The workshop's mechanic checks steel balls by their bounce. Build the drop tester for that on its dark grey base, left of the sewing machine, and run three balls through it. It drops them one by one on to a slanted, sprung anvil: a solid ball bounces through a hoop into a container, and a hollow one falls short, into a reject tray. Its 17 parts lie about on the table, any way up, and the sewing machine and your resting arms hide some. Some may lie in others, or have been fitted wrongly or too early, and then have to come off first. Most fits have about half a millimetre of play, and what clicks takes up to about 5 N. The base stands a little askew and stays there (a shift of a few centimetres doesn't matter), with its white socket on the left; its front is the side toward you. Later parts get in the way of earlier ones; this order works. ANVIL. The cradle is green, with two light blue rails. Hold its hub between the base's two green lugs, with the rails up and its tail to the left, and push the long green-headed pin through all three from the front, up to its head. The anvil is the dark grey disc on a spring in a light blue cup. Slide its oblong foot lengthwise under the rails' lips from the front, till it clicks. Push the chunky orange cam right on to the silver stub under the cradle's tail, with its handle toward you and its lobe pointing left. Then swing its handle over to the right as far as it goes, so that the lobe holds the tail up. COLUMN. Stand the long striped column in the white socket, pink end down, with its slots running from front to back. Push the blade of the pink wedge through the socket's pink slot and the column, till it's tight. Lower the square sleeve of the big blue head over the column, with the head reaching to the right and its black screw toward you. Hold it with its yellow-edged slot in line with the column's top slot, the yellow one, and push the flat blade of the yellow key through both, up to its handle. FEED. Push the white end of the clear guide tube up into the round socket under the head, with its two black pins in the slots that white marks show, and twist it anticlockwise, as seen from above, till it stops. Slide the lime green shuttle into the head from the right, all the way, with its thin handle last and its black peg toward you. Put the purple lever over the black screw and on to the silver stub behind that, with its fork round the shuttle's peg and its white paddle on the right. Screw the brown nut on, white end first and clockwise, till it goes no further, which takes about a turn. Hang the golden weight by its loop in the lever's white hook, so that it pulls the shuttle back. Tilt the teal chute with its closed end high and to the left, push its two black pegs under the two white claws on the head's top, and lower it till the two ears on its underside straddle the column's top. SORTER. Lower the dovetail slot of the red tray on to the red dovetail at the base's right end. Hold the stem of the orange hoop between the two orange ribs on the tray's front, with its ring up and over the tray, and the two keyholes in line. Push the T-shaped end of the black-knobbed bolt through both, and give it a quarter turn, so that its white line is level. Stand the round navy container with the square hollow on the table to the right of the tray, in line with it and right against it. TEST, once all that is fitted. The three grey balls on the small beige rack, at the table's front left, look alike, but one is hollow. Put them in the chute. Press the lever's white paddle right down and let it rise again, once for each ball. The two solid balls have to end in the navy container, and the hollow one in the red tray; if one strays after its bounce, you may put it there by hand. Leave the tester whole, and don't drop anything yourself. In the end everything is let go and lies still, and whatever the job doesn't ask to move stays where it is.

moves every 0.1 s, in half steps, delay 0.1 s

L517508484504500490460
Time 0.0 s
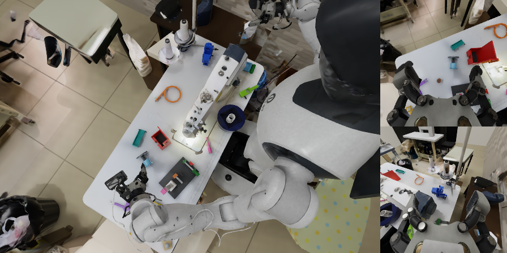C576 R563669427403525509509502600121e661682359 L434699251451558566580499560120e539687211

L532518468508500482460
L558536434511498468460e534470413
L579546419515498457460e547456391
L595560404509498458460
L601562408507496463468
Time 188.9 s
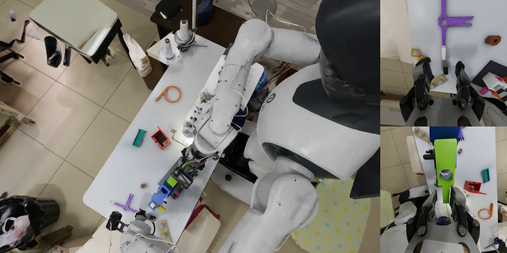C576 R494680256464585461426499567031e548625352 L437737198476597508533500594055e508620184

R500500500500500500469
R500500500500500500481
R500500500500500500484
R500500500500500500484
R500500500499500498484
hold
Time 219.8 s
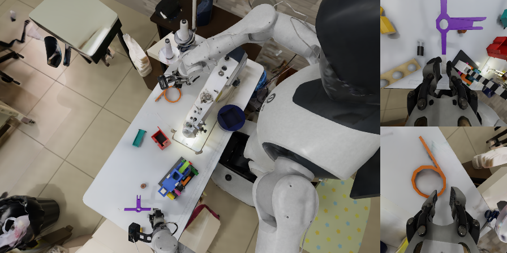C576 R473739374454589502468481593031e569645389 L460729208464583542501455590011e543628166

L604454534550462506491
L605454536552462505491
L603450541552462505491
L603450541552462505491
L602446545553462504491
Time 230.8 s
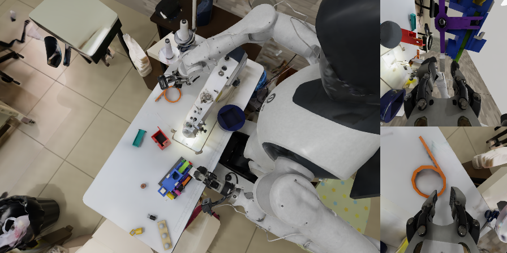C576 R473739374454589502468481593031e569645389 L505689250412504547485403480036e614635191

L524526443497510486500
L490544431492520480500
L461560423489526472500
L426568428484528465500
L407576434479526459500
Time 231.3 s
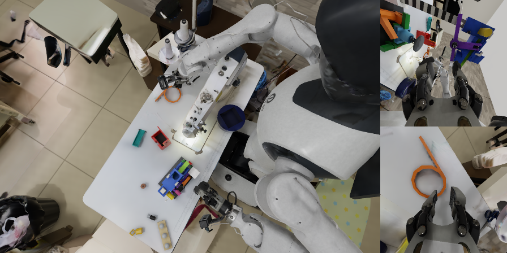C576 R473739374454589502468481593031e569645389 L504700234421523557464408487041e601626179

L392572446477526460500
L386568451475524460500
L378566465472522464500e329506461
L374564475467520466500e316502481
L376560496459520469500
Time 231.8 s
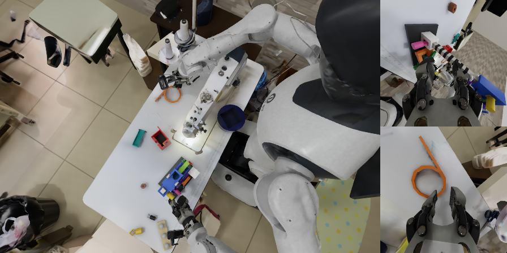C576 R473739374454589502468481593031e569645389 L478720221450562561431429515041e564626165

L379552510455520475500
L393542528451524479500
L408538533444526479500
L419532541443530482500
L426530541441532483500
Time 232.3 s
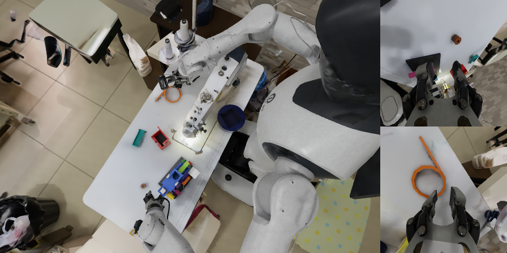C576 R473739374454589502468481593031e569645389 L454732224475589537423458549041e522623173

L441528535447528485500
L447524530454524486500e414512623
L464518517466516490500e448518590
L474512517481510495500
L491508504490504497500
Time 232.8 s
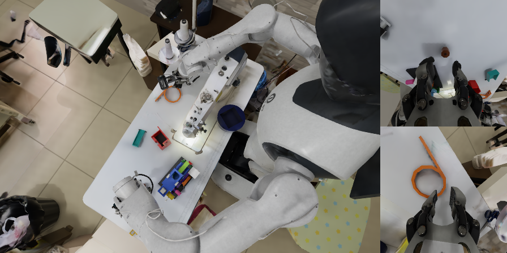C576 R473739374454589502468481593031e569645389 L439738233493600499435496576041e494621204

L496504500
hold
hold
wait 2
L502520499
L500540500
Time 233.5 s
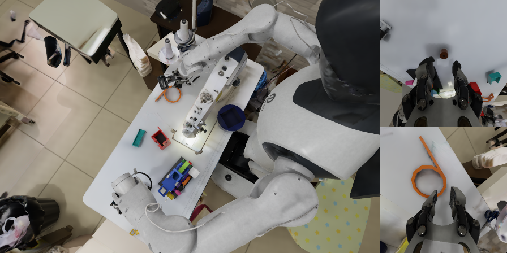C576 R473739374454589502468481593031e569645389 L438739233493600496435498576041e492622208

L501548497
L499544498
L499536498
L500530500
L498516501
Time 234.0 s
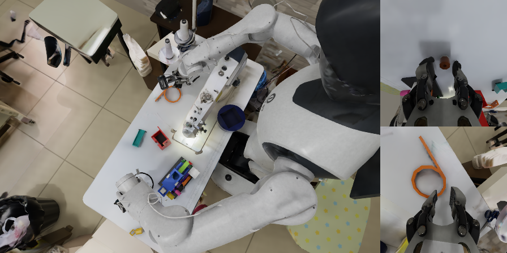C576 R473739374454589502468481593031e569645389 L438749233493600496435499576041e491628212

L501506502
hold
hold
hold
L499498503500500500460
L498500501500500500460
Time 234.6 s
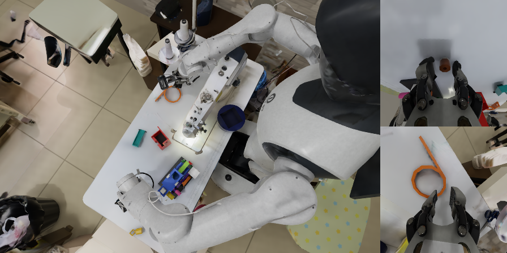C576 R473739374454589502468481593031e569645389 L438751233493600496435499576041e491629213

L498500501500500500472
L500500500500500500476
L500500500500500500476
L500500500500500500476
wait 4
L500476500
L502454499
L512442493511490496490
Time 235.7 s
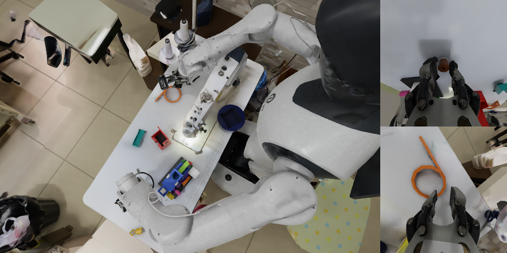C576 R473739374454589502468481593031e569645389 L439748233494600496436499576025e491628211

L530442488522480489490
L546450475532468483490
L557454475541460479490
L559458470543454478490
L554460474542454481490
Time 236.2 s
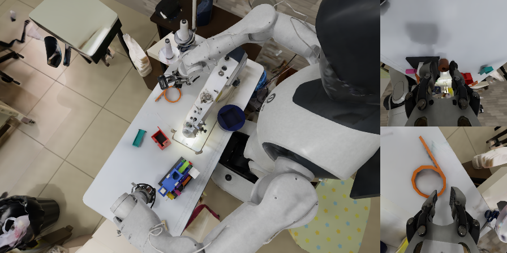C576 R473739374454589502468481593031e569645389 L447736230504598517421493561025e498621196

L550462475541454484490
L550464475540452482490
L553464477540450482490
L555464480540452482490
L559462485542452481490
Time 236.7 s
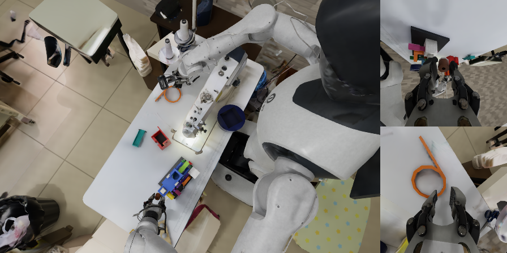C576 R473739374454589502468481593031e569645389 L460727224504584554402493519025e516622178

L562460488542452481490
L572458493539452478490
L577454499540454477490
L576452506541454479490e582474478
L575452509542454477490e568462486
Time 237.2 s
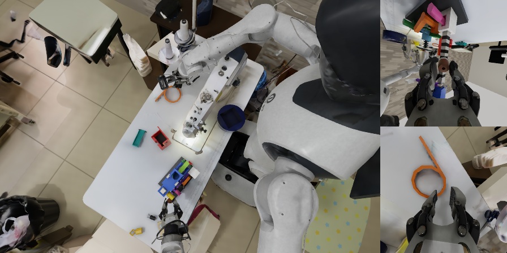C576 R473739374454589502468481593031e569645389 L476715222487559580404511476025e540624166

L574460507540458475490
L566464508540456477490
L555466513543456478490
L550468512545456478490e522482500
L541470511543456478490e509484501
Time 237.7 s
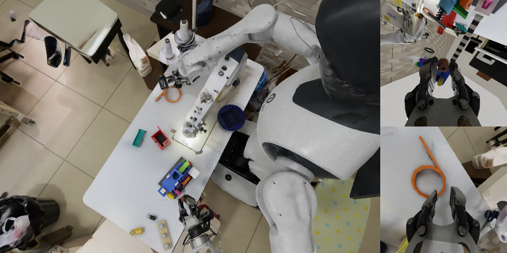C576 R473739374454589502468481593031e569645389 L491702225457527586427546449025e557618164

L545476514542458477490
L536478514537462481490
L529480512535466484490
L513482516528474489490e497506499
L503486518520480490490e485506500
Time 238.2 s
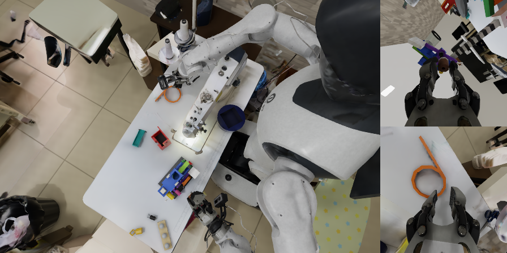C576 R473739374454589502468481593031e569645389 L499696227432509573455573449025e561617164

L493494525510492494490
L486498523
L487498516
L495498509
hold
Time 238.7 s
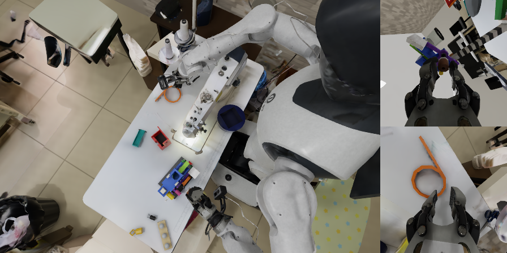C576 R473739374454589502468481593031e569645389 L497695231428507569461578451025e558618164

hold
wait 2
L496500501
L493498503
L491496504
L489496504501498502490
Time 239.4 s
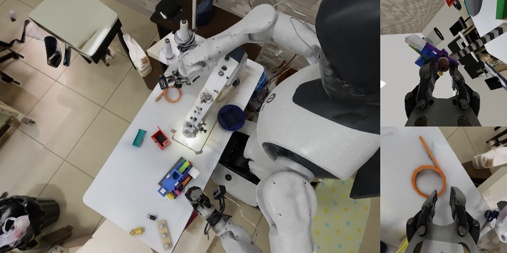C576 R473739374454589502468481593031e569645389 L496695231428507569461578451025e557619164

L494500502
hold
hold
hold
hold
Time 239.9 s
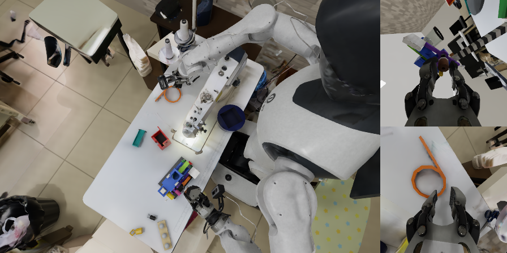C576 R473739374454589502468481593031e569645389 L495695232427506569461578451025e557619164

L498498501
L497498503
L495498504
L494500507
L494500507
L492500507
L492500507
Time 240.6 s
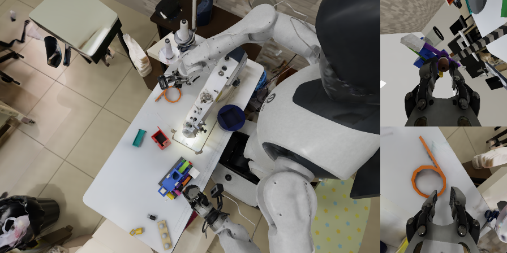C576 R473739374454589502468481593031e569645389 L493695233427506568460578451025e556619164

L492500507
L494498507
L494498507
L492498507
L492500507
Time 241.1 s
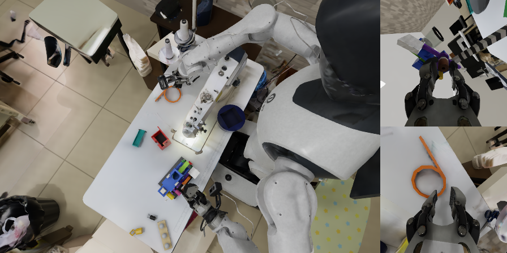C576 R473739374454589502468481593031e569645389 L492695234427506568461578451025e555620164

L492498507
L492500507
L500500500
L500500500
hold
